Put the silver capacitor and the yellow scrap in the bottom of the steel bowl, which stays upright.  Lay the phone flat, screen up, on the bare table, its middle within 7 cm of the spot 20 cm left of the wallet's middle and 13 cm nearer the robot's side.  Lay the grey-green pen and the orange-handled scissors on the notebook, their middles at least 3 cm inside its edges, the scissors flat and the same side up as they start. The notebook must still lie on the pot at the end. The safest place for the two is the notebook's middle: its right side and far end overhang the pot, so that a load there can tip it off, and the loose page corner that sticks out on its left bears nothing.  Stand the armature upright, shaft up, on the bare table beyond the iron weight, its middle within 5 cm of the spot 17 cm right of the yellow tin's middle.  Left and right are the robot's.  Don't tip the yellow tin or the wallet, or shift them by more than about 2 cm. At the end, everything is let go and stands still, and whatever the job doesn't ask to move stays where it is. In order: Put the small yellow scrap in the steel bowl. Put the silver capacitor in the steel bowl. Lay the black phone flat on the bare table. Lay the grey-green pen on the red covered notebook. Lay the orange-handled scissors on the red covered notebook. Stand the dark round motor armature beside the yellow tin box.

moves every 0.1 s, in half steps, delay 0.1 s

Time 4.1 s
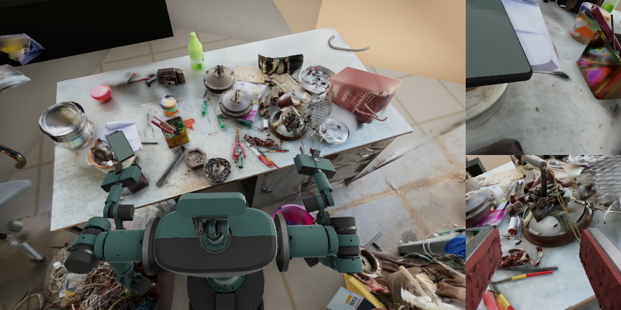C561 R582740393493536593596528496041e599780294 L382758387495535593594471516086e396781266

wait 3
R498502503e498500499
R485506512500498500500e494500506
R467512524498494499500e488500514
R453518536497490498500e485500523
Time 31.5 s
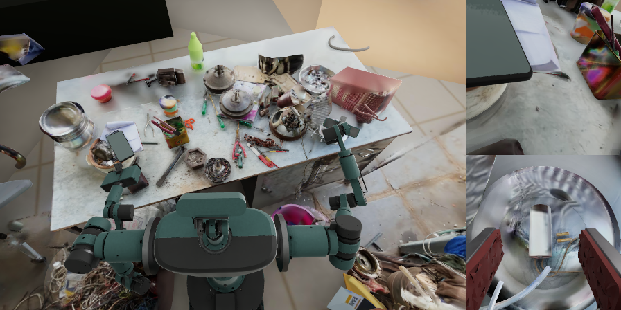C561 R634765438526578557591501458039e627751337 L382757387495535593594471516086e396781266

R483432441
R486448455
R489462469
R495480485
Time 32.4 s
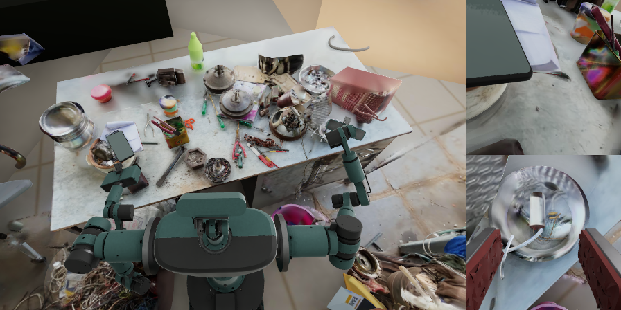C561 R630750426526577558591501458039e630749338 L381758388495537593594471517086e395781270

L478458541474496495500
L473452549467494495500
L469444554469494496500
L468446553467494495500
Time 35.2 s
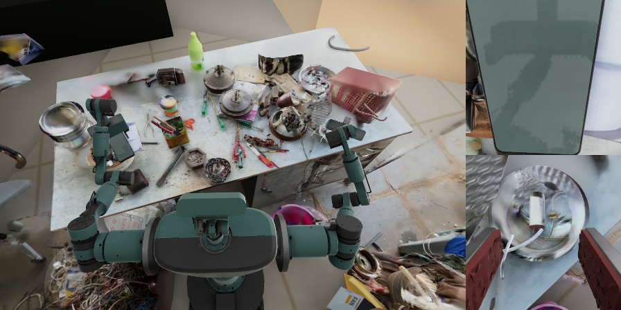C561 R630750426526577558591501458039e630749338 L361763416496600505583500556086e374736355

L498510496
L498510496
L497510498
L497508498
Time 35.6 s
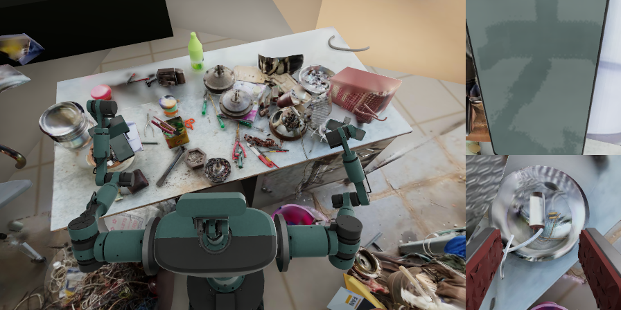C561 R630750426526577558591501458039e630749338 L362765415496600505583500556086e374737354

L499506497
L499504497
L498506499
L500506500
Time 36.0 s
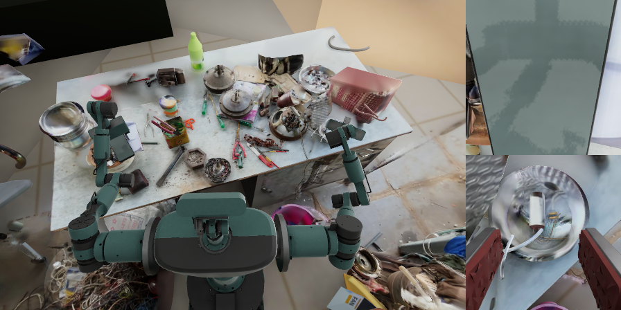C561 R630750426526577558591501458039e630749338 L361766415496600505583500556086e374738354

L500506500
L500508500
L500508500
L498506499
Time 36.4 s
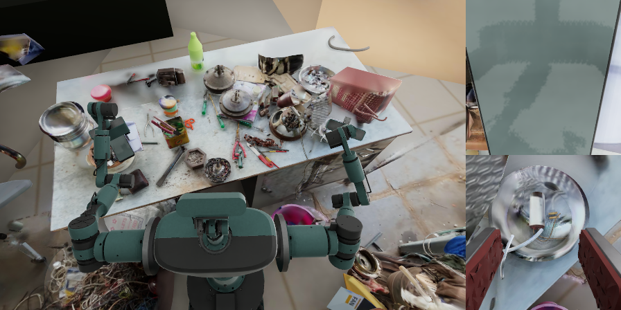C561 R630750426526577558591501458039e630749338 L361768415496600505583500556086e374739353

L498506499
L500506500
hold
hold
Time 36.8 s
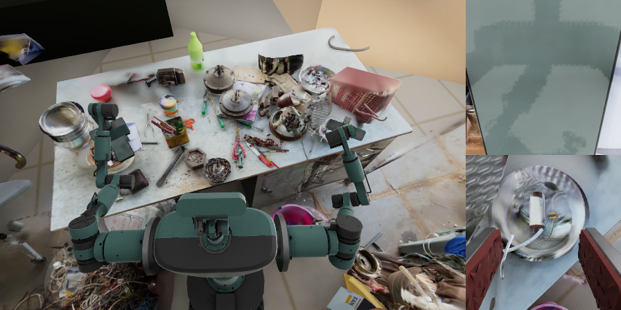C561 R630750426526577558591501458039e630749338 L361769415496600505583500556086e374740353

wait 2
L497506498
L493510496
L497516498
L500520500
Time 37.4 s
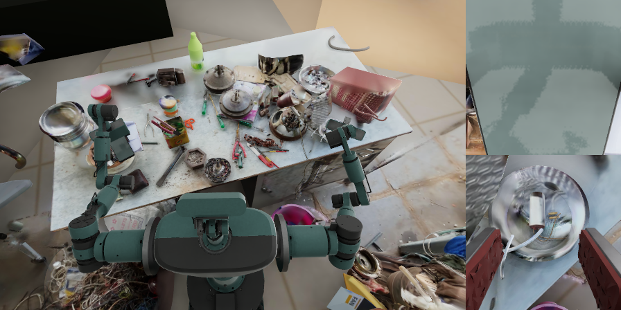C561 R630750426526577558591501458039e630749338 L360771414496600505583500556086e374741352

L501514498500500500460
L501504498500500500460
L500500500500500500460
L498500499500500500460
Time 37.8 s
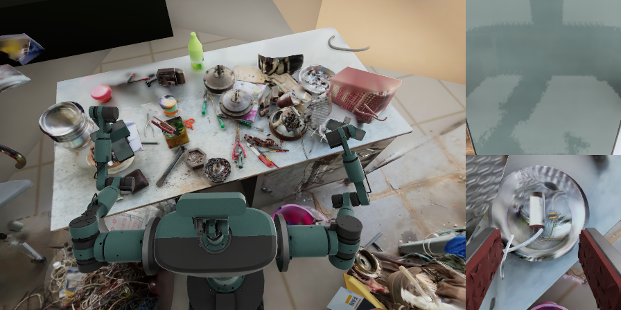C561 R630750426526577558591501458039e630749338 L360772414496600505583500556081e374742351

L500500500500500500460
L500482500
L500462500
L492444490500494500490
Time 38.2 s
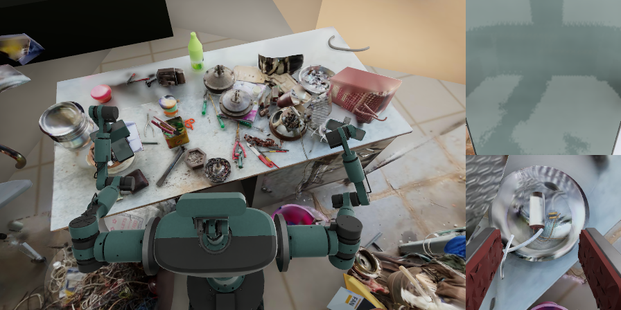C561 R630750426526577558591501458039e630749338 L360771414496600504583501556081e373741352

L484434480501488498490
L470438461499478497490
L458444447498470499490
L455448442498468499490
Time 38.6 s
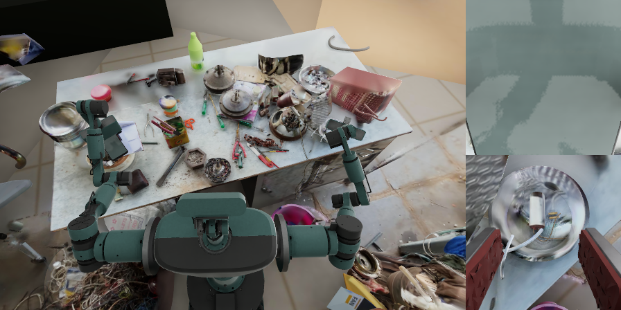C561 R630750426526577558591501458039e630749338 L356758408497600504575500566081e372736354

L455448442499468497490
L465460455499476497490
L478472469500484500490
L488486485500492500490
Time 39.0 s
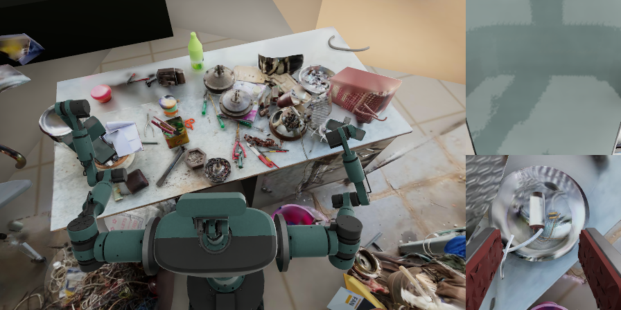C561 R630750426526577558591501458039e630749338 L347748397498600502560500580081e368734354

hold
hold
hold
hold
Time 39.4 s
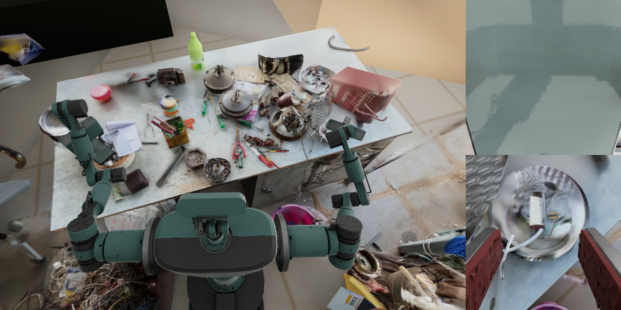C561 R630750426526577558591501458039e630749338 L346747395498600502559500581081e368734353

L495510492500498500490e501510496
L484536470502492497490e503536481
L468568439502484494490e505564463
L454590406500476493490e509584446
L447600377499470494490e510590433
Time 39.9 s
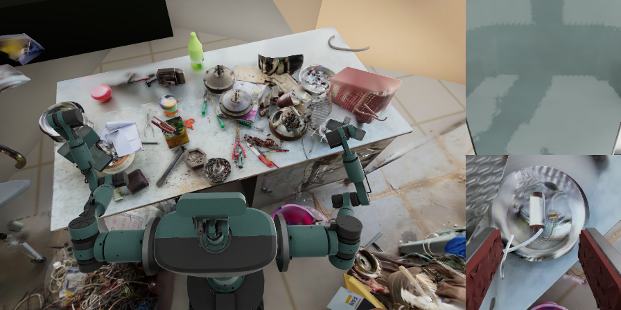C561 R630750426526577558591501458039e630749338 L341757387500600504551496586081e368742348

L449596359496466499490e512588424
L458582353493466503490e512576424
L470562370492472502490e509558434
L484536415494482501490e506534458
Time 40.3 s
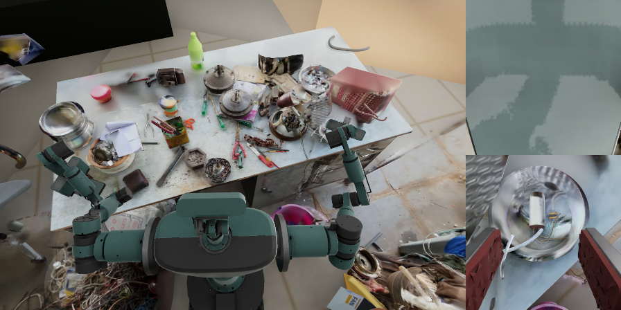C561 R630750426526577558591501458039e630749338 L330775357500600502529498596081e370759334

L495514468497492501490e503512485
L499502494
hold
hold
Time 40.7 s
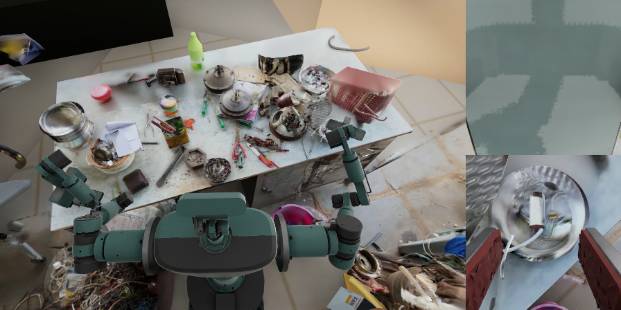C561 R630750426526577558591501458039e630749338 L329778350500600500524501597081e372763329

hold
L499530502e514514485
L499588502e541538460
L502600497e547542454
L505552496e525520476
L501512498
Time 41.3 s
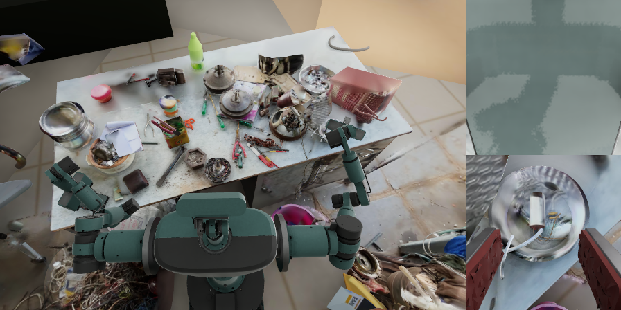C561 R630750426526577558591501458039e630749338 L329792350500600499524501597081e377768323

hold
hold
hold
L500500500500500500514
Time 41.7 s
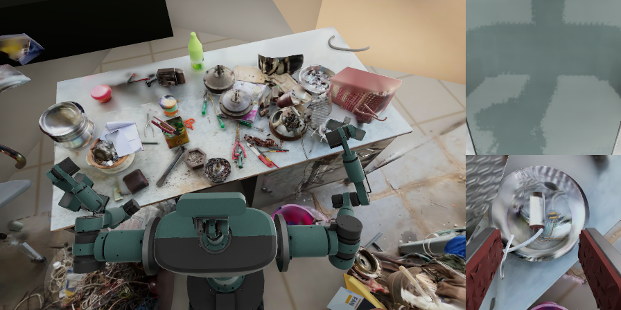C561 R630750426526577558591501458039e630749338 L329793350500600499524501597081e378768323

L501500498500500500507
L501500498500500500505
hold
hold
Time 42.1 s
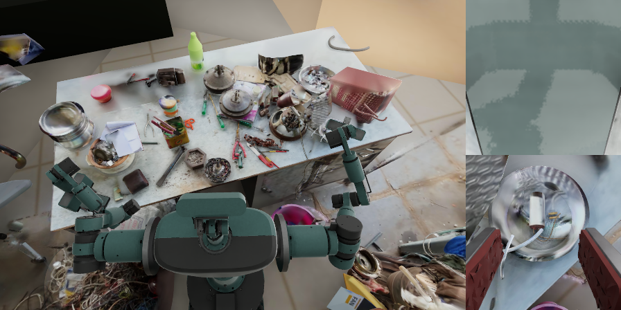C561 R630750426526577558591501458039e630749338 L329793350500600500524500597086e378768323

hold
L500478500
L500454500
L512436518503510502500
L527426532503518502500
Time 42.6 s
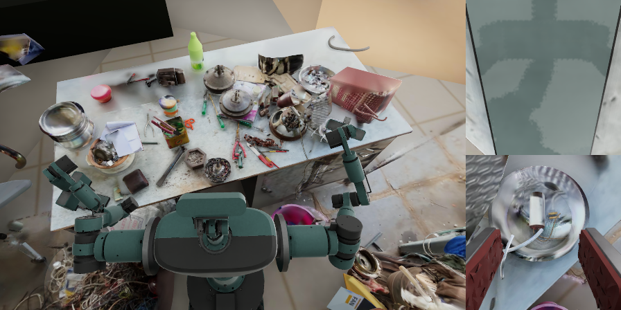C561 R630750426526577558591501458039e630749338 L330787350499600500525500597086e376766326

L541426546503526502460
L551426557505534503460
L556426561507536504460
L556426561507534504475e527452561
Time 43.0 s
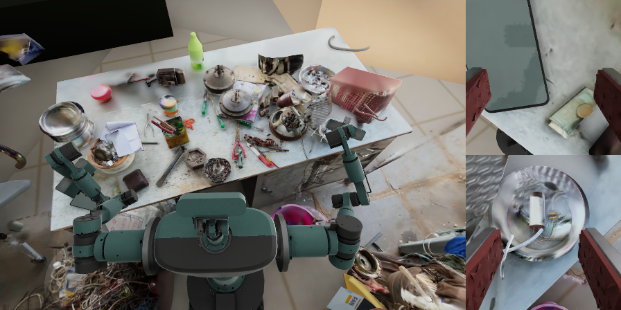C561 R630750426526577558591501458039e630749338 L339771360497600503545498589044e375759336

L556426561505534503493e532448561
L556428561505534503500
L556426561505536503500
L554428559506536502500
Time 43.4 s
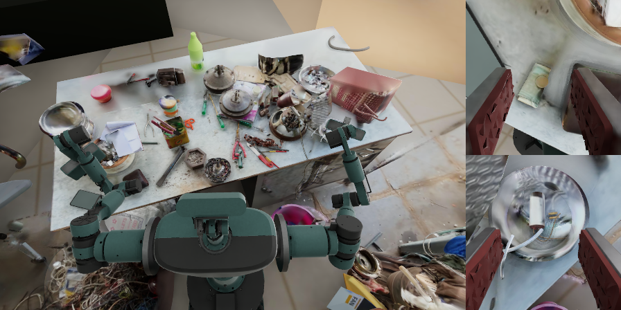C561 R630750426526577558591501458039e630749338 L351756373496600508567497574029e381748347

L558424562508534503500
L557424559507534504500
L555428558505532503500
L554430557505532503500
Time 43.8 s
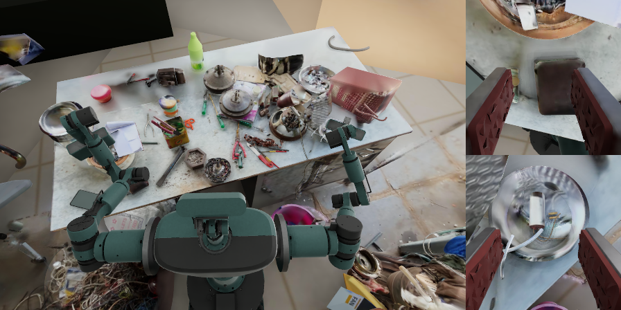C561 R630750426526577558591501458039e630749338 L363740386496599513584496554029e391735357

L543444545503526502500
L528460530504518501500
L515480514502510501500e522478507
L503496502e515490503
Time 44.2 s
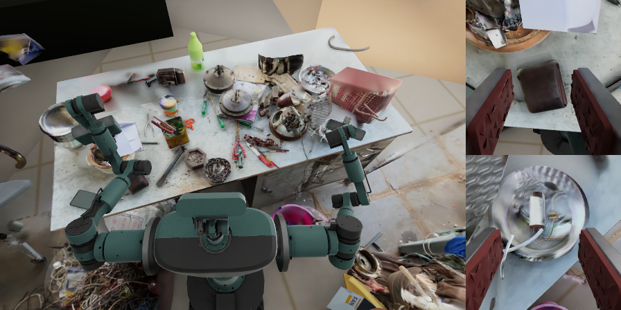C561 R630750426526577558591501458039e630749338 L371730394497599515592496539029e395725362

L502498501
hold
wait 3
L499502504500504500500e500502500
L499506516501512503500e498504499
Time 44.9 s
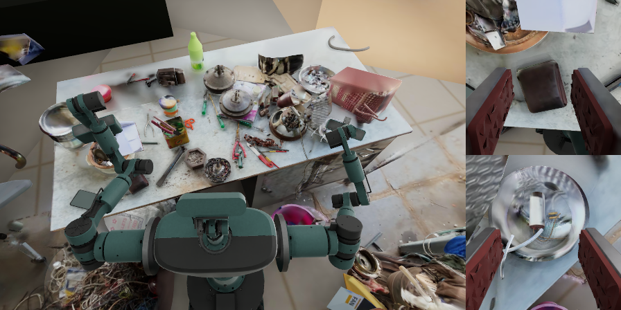C561 R630750426526577558591501458039e630749338 L372730395497599515593497538029e397724362

L499514531499526509500e498506499
L502522544497538512500e498508499
L506530557495548511500e497508498
L512540563494558513500e495510497
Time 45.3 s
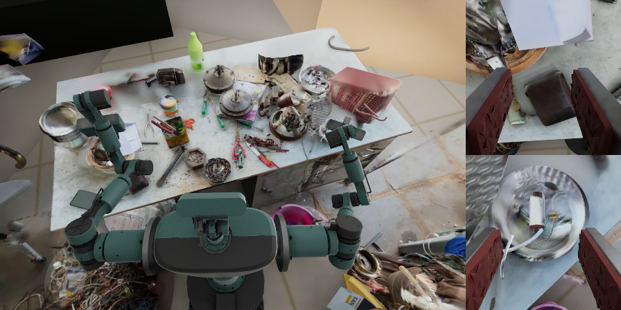C561 R630750426526577558591501458039e630749338 L372733403495599515599503515029e397725362

L517552569492564512500e495512497
L525564571491568511500e495512497
L530572567492570509500e493514496
L536582562491570506500e493514496
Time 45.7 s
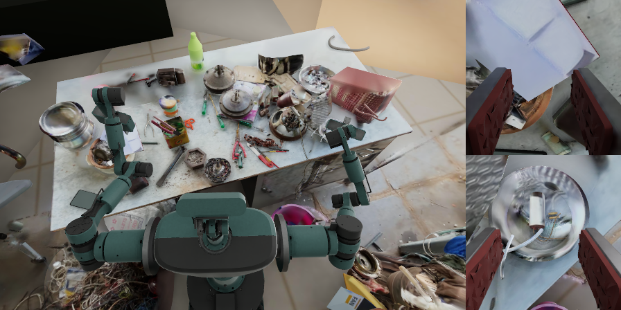C561 R630750426526577558591501458039e630749338 L376745418493599513593511465029e396727361

L539592554489570502500e495514497
L541596543488566500500e495512497
L540596533491562499500e496514495
L540594524492556497500e496514495
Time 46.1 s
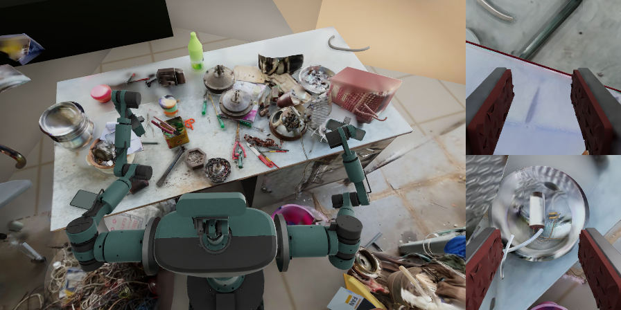C561 R630750426526577558591501458039e630749338 L385764429497600508562509422029e394729360

L536590514492550495500e495512497
L531578508492542495500e495508497
L524562504496532495500e497506498
L517546499498522496500e499508497
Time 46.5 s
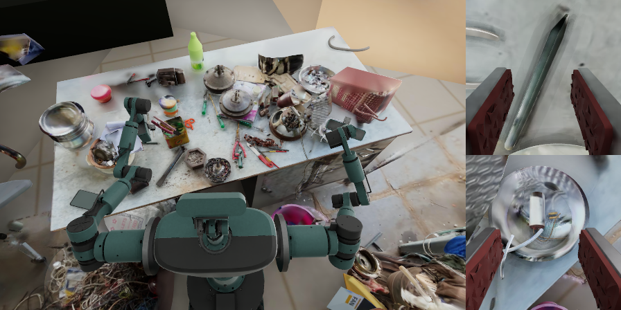C561 R630750426526577558591501458039e630749338 L392782432502600503531502405029e394731360

L509530497497512498500e498504499
L503510499e499498502
hold
hold
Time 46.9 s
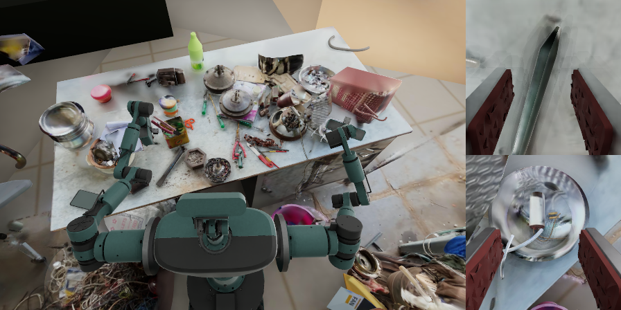C561 R630750426526577558591501458039e630749338 L394788431504600501523500403029e393733359

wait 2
L500510500
L499522502499500504500
L499524502
L500522500
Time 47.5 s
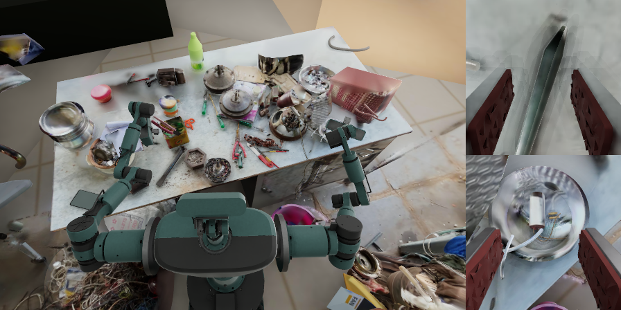C561 R630750426526577558591501458039e630749338 L393790432502600501523501403029e393733359

L500522500
L501522498
L501512498500500500472
L500504500500500500472
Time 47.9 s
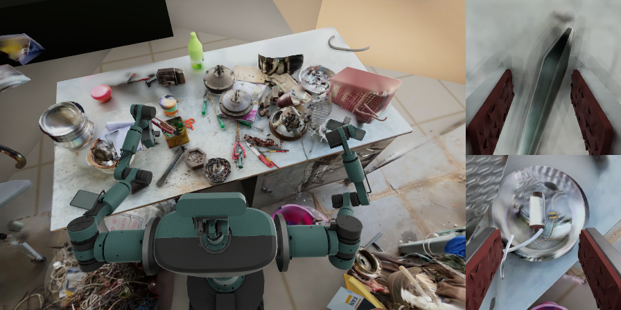C561 R630750426526577558591501458039e630749338 L394794432502600501523501403022e393734358

L500500500500500500486
L500500500500500500488
L500500500500500500488
L500500500500500500488
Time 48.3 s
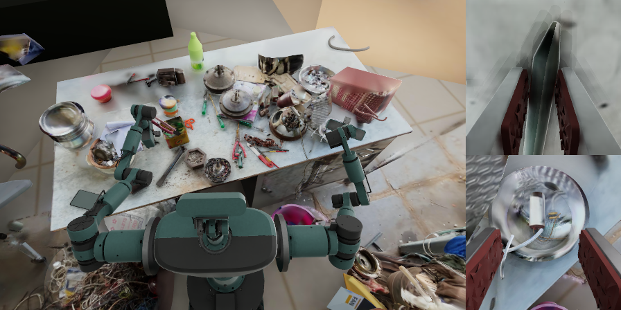C561 R630750426526577558591501458039e630749338 L394794432502600502522501403013e394734358

L501482503502504497490
L501464503502508494490
L500462507506516487490
L500464514513522480490
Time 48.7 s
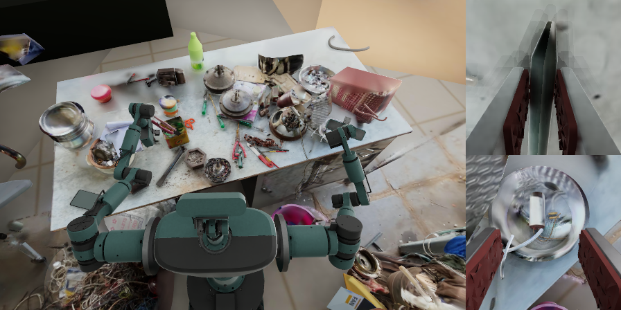C561 R630750426526577558591501458039e630749338 L395790432506600503516502401011e392734359

L500470514514524478490
L501472513511526479490
L501470513511526479490
L500468514514524478490
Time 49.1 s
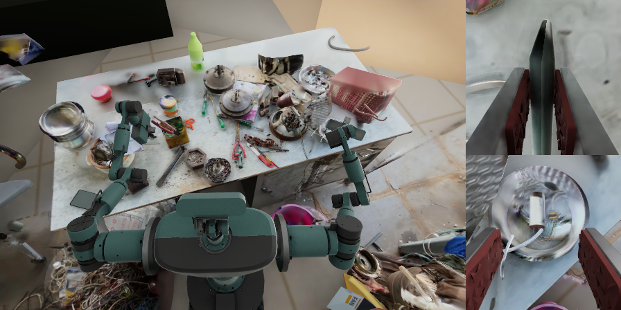C561 R630750426526577558591501458039e630749338 L395784435523597509498509400011e388733358

L503470514513524480490
L504472512512526482490
L505474508514530485490
L508478503514530490490
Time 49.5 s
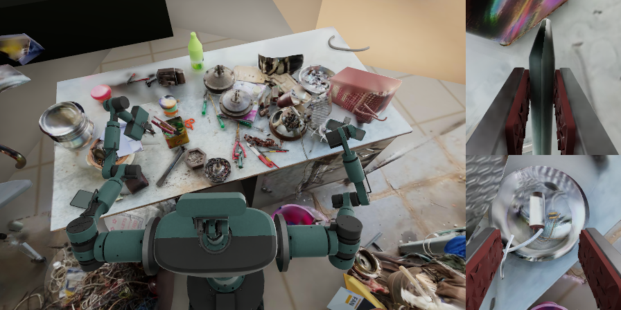C561 R630750426526577558591501458039e630749338 L395778438539591512480521404011e383730359

L510482499513530494490
L512482496514532497490
L510480492512534500490
L507478493511532505490
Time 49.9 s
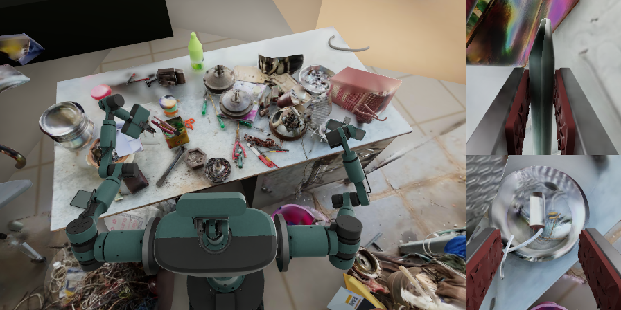C561 R630750426526577558591501458039e630749338 L398774437546588511459532415011e380728360

L499476490508532510490
L494474487506532513490
L490470486506530516490
L487470484505530518490
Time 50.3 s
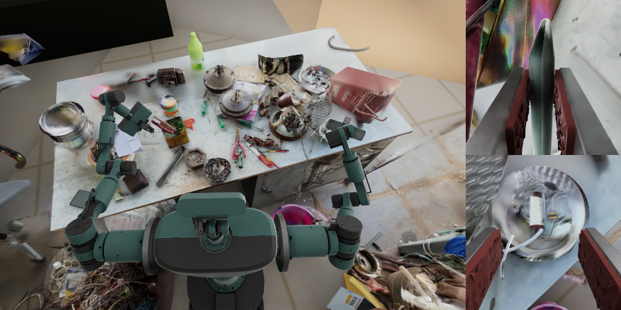C561 R630750426526577558591501458039e630749338 L397768435541591505436532430011e379723361

L477468480503528521490
L471466479502526523490
L467466478501526524490
L465464477502526525490e480486501
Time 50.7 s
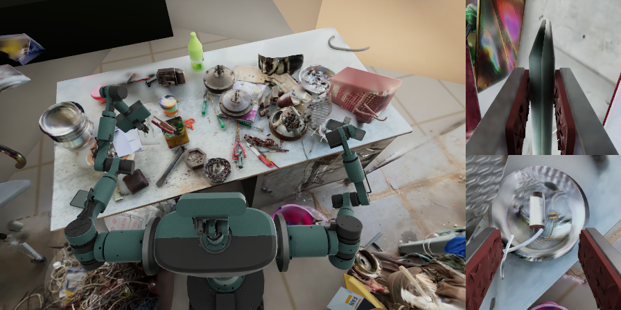C561 R630750426526577558591501458039e630749338 L392761430526597500418522447011e378720362

L459464475502526525490e477490499
L454464472500526526490
L460468476500520522490
L469472482502516518490
